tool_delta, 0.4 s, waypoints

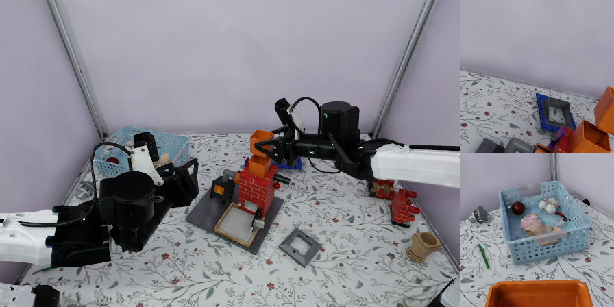R 84 415 543, -86 23 45, 48 8 87, 48. L -104 381 414, 30 9 95, 88 -40 -24, 61. Camera 678, 0 64 77, 100 1 0

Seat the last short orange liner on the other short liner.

R489502503500497502488 L500500500500500500501
